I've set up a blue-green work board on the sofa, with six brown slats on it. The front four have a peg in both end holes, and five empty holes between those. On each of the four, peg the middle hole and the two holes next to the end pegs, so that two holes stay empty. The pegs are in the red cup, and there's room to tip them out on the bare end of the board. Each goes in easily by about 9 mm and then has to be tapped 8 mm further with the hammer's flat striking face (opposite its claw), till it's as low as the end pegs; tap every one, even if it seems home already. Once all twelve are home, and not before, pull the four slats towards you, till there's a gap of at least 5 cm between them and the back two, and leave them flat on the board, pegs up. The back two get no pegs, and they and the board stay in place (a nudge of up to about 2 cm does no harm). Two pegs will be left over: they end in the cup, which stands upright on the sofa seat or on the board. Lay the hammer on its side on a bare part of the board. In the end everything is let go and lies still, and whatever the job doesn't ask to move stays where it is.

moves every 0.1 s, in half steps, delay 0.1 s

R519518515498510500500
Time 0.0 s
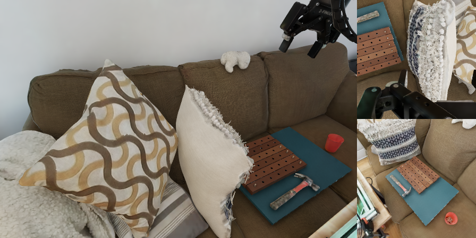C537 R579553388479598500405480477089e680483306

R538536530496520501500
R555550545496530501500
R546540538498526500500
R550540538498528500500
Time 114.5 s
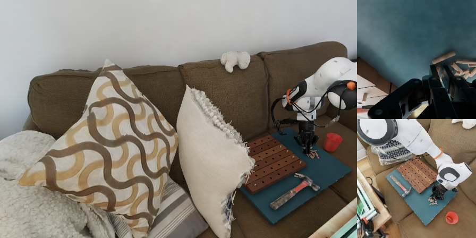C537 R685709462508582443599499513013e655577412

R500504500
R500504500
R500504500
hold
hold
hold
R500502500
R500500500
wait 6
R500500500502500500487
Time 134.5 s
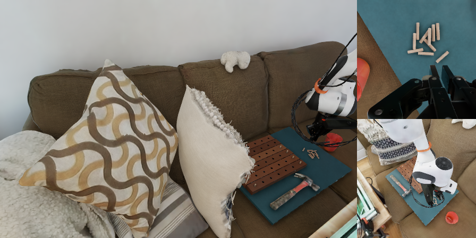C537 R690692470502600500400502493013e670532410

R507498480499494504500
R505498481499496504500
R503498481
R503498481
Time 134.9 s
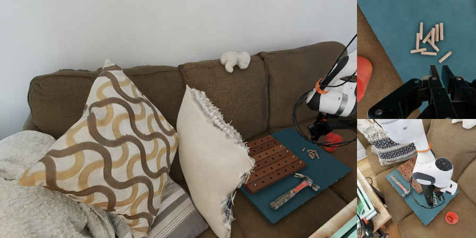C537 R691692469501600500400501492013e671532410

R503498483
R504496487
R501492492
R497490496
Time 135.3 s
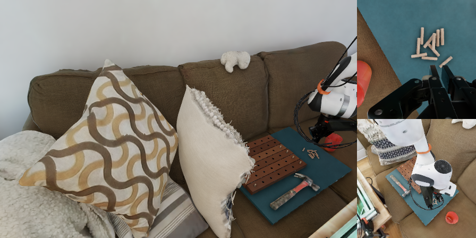C537 R692693467500600500400500491013e672532410

R496490499
R496494501
hold
hold
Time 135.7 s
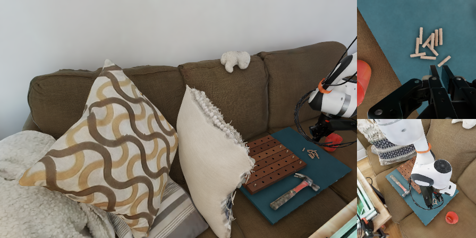C537 R691691467500600500400500491013e673531410

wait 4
R502518487500500498505
R503534475500500498505
R506550466
R505562462
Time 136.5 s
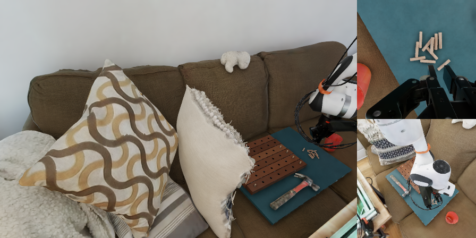C537 R691693464500600499400500491018e673532410

R505552475
R506550479
R507546484
R506542487
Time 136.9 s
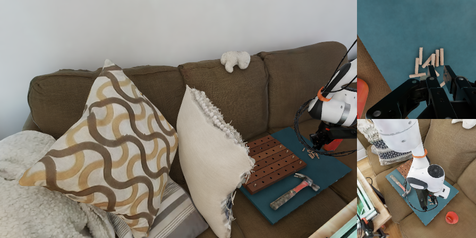C537 R692699459501600499400501491018e674536411

R504536491
R503534495
R502532502
R503528506
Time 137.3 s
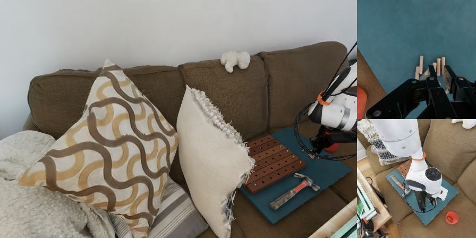C537 R692703457501600499400501491018e676538412

R503526507
R504526511
R504526511
R505526513
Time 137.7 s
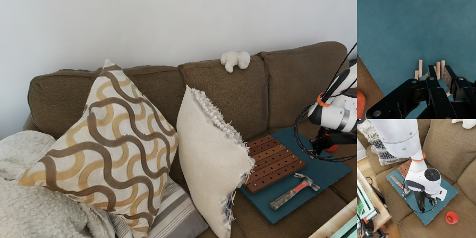C537 R692703456501600498400501491018e676539412

R505526513
R505526515
R505526515
R505526515
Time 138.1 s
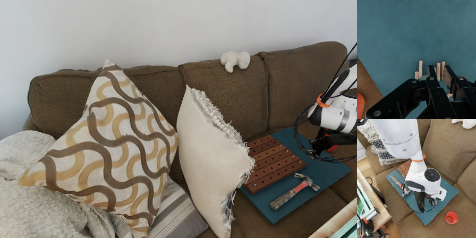C537 R692704456501600498400501491018e676539412

R505528515
R505528513
R505528513
R505528513
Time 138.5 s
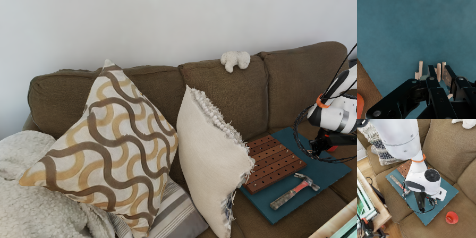C537 R692705456501600498400501491018e676540412

R505526515
R505524515
R505522515
R505522513
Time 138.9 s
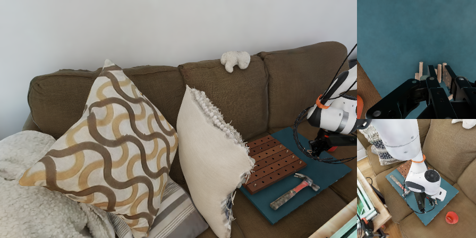C537 R692706456501600498400501490018e676541413

R505520513
R504520511
R503514507
R501508506
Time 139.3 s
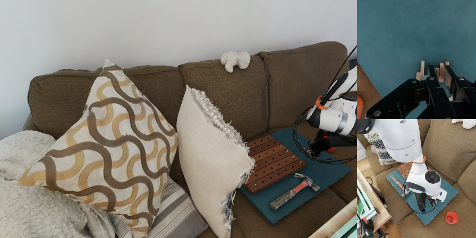C537 R692708458501600500400501491018e677543413

hold
hold
hold
R500498500500500500482
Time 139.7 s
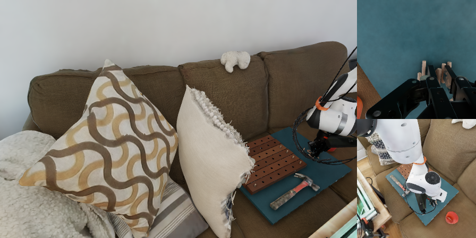C537 R692708458500600500400500491018e677544413

R501500496500500500482
R501500494500500500485
R503500493500500500495
R503500493
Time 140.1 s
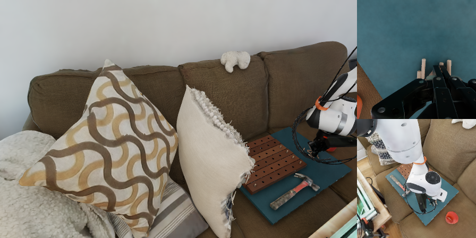C537 R692708458500600500400500491005e677544413

R503500493
R503500493
R501500494
R501500494
R501500494
R501500494
R501500494
R501500494
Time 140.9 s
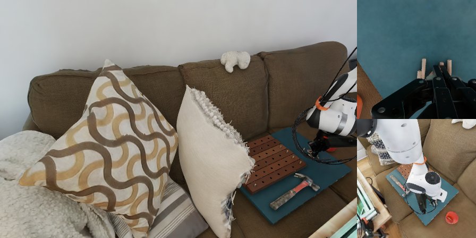C537 R692708458500600501400501491005e678544413

R501500494
R501500494
R501500494
R501500494
R501496484
R501492471
R500474469
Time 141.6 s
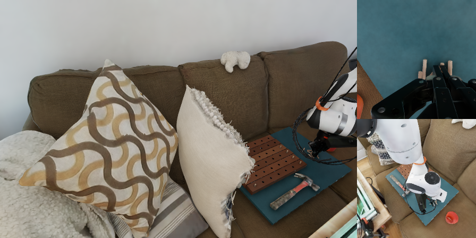C537 R693708457501600501400501491005e678543413

R497458474496502501496
R495454493498516502496
R494452513500528502496
R495458527500544502496
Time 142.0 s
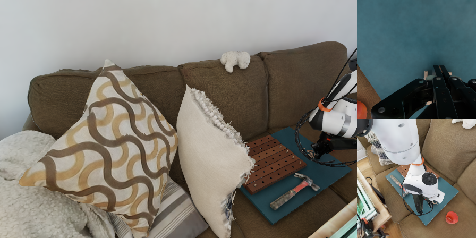C537 R694707454501600500400501495005e679542412

R494466534500554502496
R492474536498558502496
R492478542498560500496
R493482548500560500496
